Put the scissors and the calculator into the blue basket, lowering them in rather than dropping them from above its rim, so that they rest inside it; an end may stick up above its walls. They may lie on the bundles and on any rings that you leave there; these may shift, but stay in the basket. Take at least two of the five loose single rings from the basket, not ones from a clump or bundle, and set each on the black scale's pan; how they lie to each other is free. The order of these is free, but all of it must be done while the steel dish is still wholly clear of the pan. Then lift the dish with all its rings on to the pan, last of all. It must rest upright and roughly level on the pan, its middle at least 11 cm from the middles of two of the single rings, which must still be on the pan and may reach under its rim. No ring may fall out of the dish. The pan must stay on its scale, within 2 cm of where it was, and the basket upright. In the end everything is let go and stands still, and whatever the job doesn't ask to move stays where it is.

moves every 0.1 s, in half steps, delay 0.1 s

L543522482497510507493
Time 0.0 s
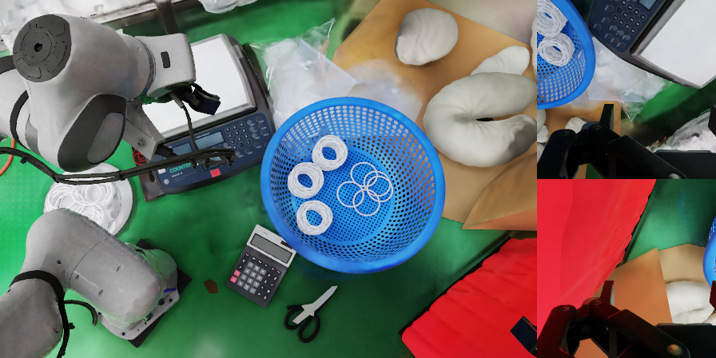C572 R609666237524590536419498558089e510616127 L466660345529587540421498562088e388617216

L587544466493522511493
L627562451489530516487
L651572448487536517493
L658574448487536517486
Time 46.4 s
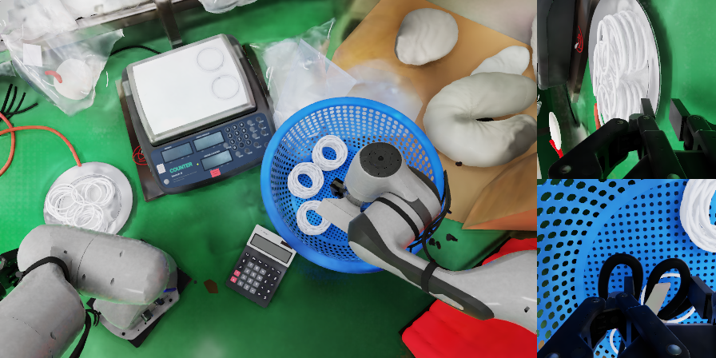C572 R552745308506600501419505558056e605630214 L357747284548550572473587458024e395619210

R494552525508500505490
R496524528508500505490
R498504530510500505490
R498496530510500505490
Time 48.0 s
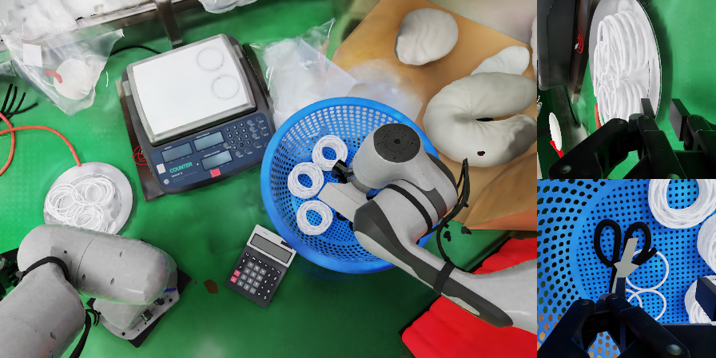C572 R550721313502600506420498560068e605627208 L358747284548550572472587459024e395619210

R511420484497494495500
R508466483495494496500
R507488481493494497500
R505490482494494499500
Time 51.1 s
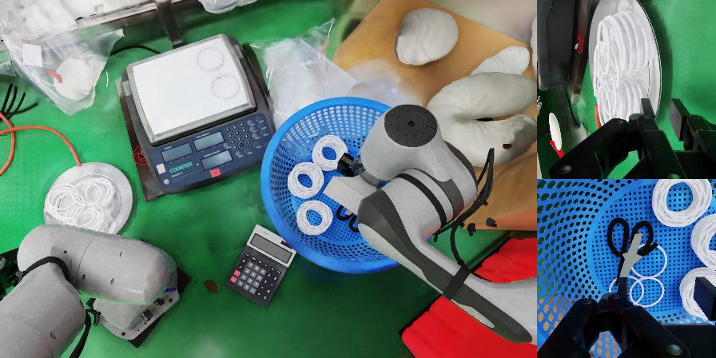C572 R549708309504600504418501558061e602619202 L358747284548550572472587459024e395619210

R405490368513498494489
R407496363513498494480
R411500362514498491489
R410502365514498491479
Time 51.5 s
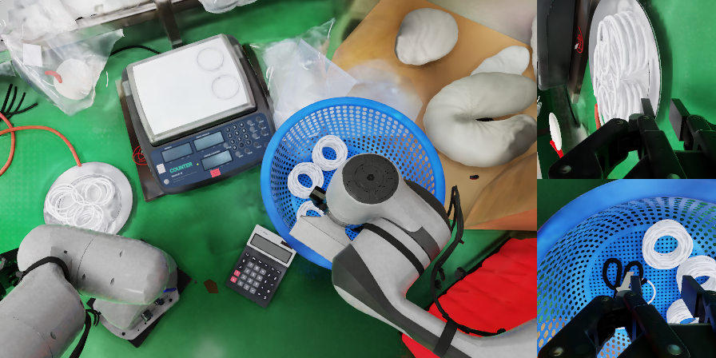C572 R533705291505599509417499556039e603616193 L358747284548550572472587459024e395619210

R409500366513498494489
R409512370514498496477
R411524374514498496487e495488465
R439558411517496497485e484482479
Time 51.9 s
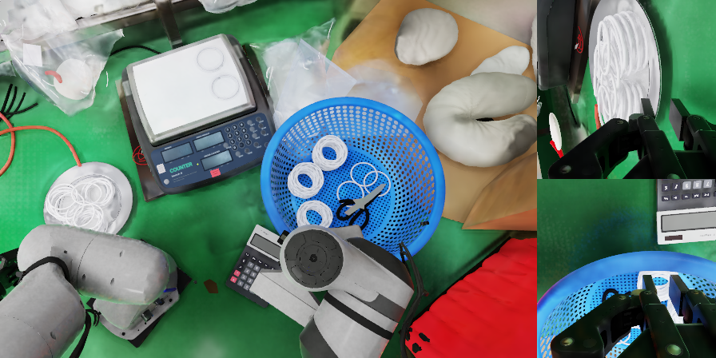C572 R518704271509598515416500554016e602613187 L358747284548550572472587459024e395619210

R466588446518496496500
R496612482519496493494
R509626499518496491500
R516626511517496489495
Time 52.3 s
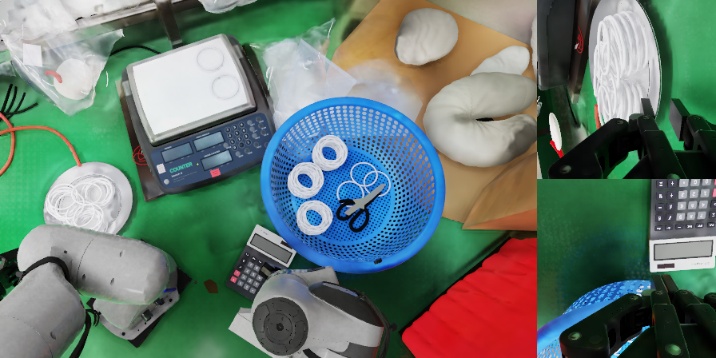C572 R511714263510596525414495552004e599611186 L358747284548550572472587459024e395619210

R518622517516496488500
R518604522516496488500
R518588524515496486500
R520576528515496486500
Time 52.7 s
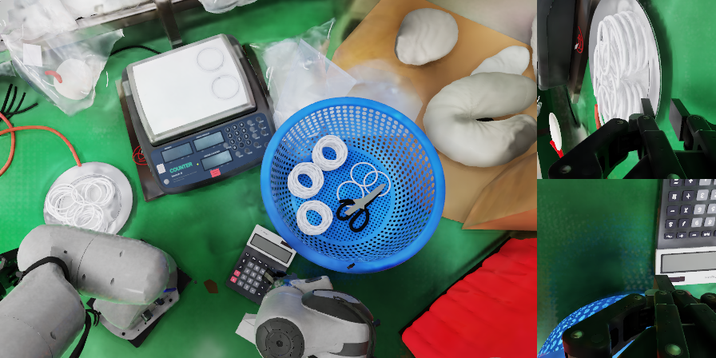C572 R513730264511594532413493549000e589604191 L358747284548550572472587459024e395619210

R520568532516496488500
R522564538516496488500e365460552
R524560542516496488500e369470554
R518540536514496489500
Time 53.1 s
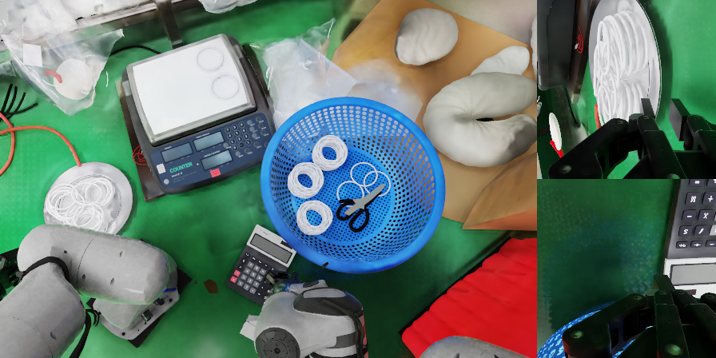C572 R515741266514592538412494547000e576599198 L358747284548550572472587459024e395619210

R513518532512498493500
R509502525508500495500
R510498520505500497500
R510500515
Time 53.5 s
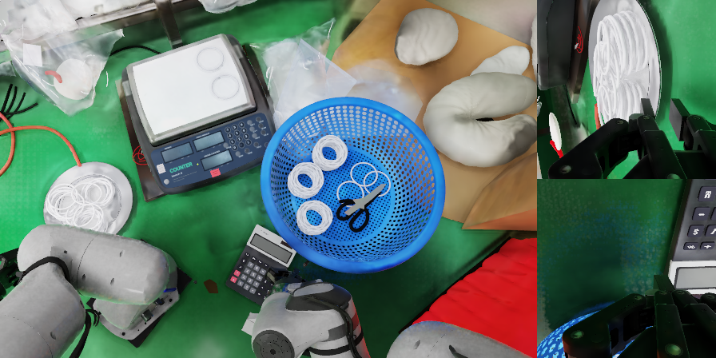C572 R515745268516589542411495546000e567598202 L357747284548550572472587458024e395619210

R507500512
R504500510
R501498506
hold
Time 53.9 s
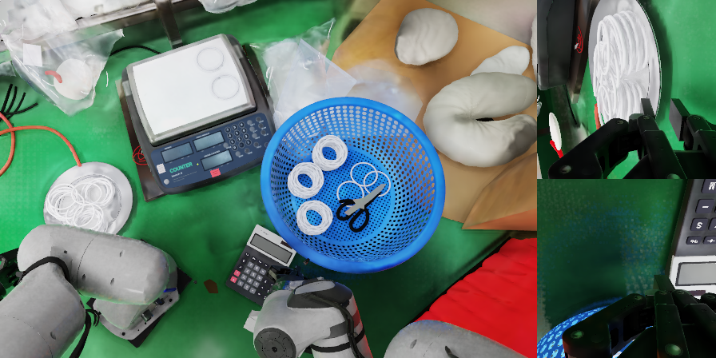C572 R516745270517589542411495546000e565597202 L357747284548550572472587458024e395619210

hold
hold
hold
hold
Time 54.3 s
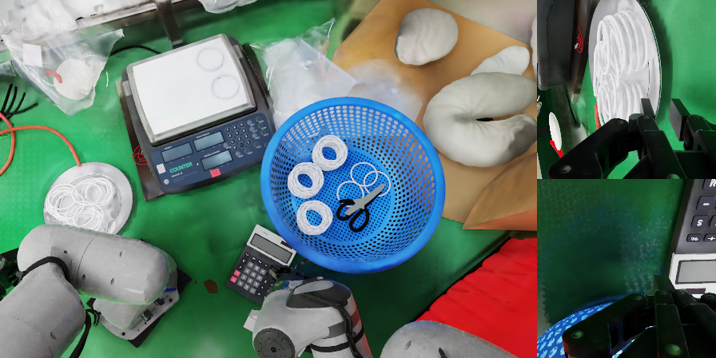C572 R517744270517589543411495546000e563597202 L357747284548550572472587459024e395619210

hold
R503510501
R506520501500498500500
R509528504
R509532504498498501500e556536545
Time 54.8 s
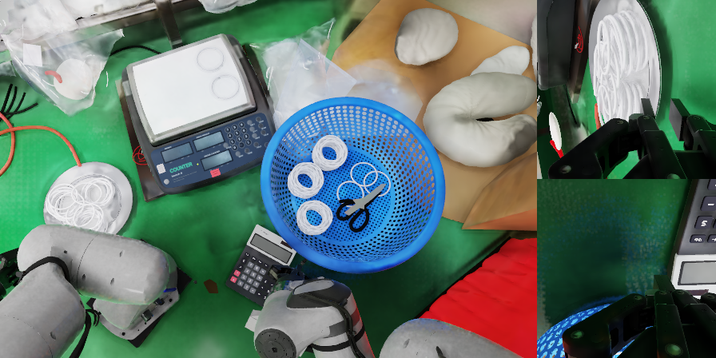C572 R518746270517588543411495545000e564597203 L357747284548550572472587459024e395619210

R508536505e579546550
R508538505498498504500
R504538502
R499536503
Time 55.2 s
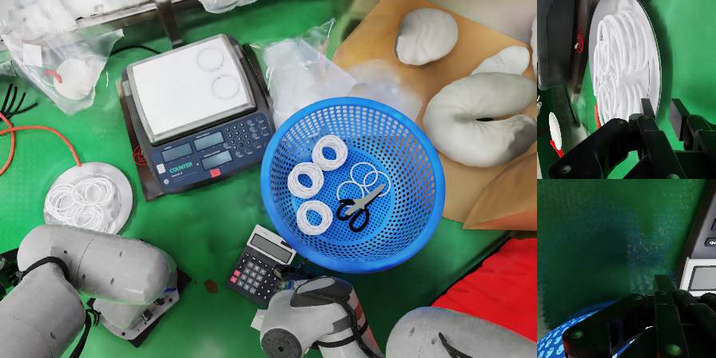C572 R520749271517588545410495543000e568600208 L357747284548550572472587459024e395619210

R496532505e594566548
R494530509e593570546
R485524510
R478520509
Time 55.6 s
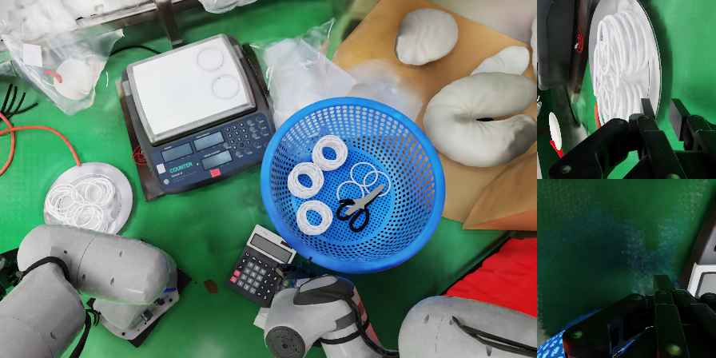C572 R520753272516588545410494543000e575605212 L357747284548550572472587459024e395619210

R471514511496498500500e570568541
R469512515496494498500e566568541
R463510516496488498500
R458510519494482499500
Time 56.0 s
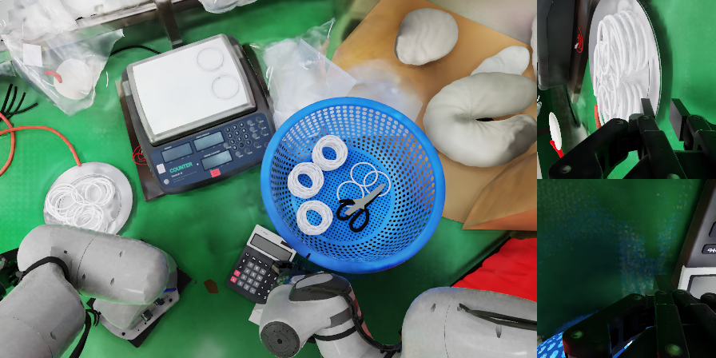C572 R517754274515588545410494543000e581611216 L357747284548550572472587459024e395619210

R457508522494478499500e561572537
R458508524496476498500e560576536
R453510523494474499500
R447512521494474501500
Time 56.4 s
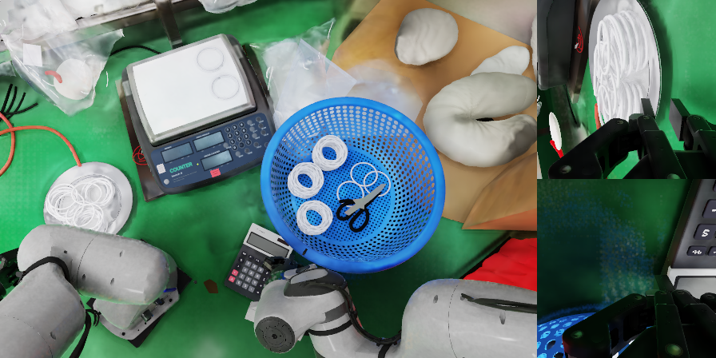C572 R513753278512588547406494535000e585616220 L357747284548550572472587459024e395619210

R447514521494474501500e558588539
R450514522494474499500e556592540
R452516521494474499500
R453516520493474500500
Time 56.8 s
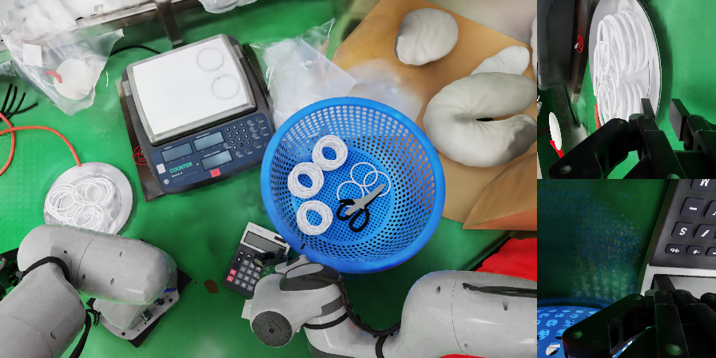C572 R506753281506587548403494524001e589621223 L357747284548550572472587459024e395619210

R500500500500500500500
R500500500500500500500
R510498494
R509500492
